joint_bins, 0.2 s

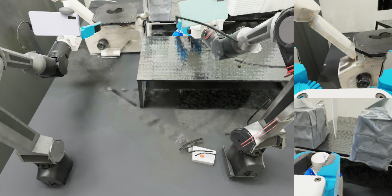R joints 12 87 -36 0 -38 137, 519 -178 190, 96 18 -23, 18 -98 1, 40. L joints -1 88 -35 -3 -49 146, 531 260 205, 100 -1 -5, -2 -99 -10, 157. Camera -215 -16 586, 64 1 -77, -2 -100 -3

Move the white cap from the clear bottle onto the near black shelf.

127 123 124 127 137 129 0 128 128 128 128 128 128 255
